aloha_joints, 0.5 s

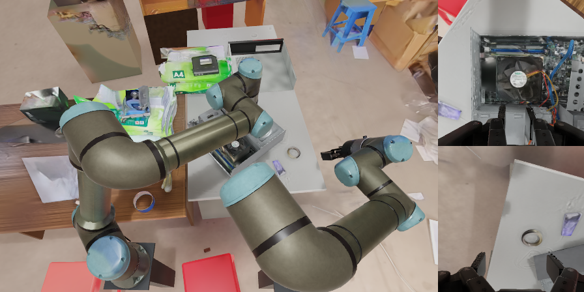R joints 29 -110 136 -123 -61 -77, 393 -464 177, 47 16 -87, -32 95 0, 77. L joints 38 -65 81 -107 -91 -1, 509 -129 184, 0 -1 -100, 77 64 0, 27. Camera -105 -45 1027, 53 2 -85, 1 -100 -2
[0.671, -1.142, 1.415, -1.860, -1.585, -0.016, 0.31, 0.513, -1.916, 2.373, -2.148, -1.064, -1.341, 0.88]

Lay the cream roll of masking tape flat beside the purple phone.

[0.688, -1.143, 1.394, -1.839, -1.585, 0.001, 0.32, 0.513, -1.916, 2.373, -2.148, -1.064, -1.341, 0.88]
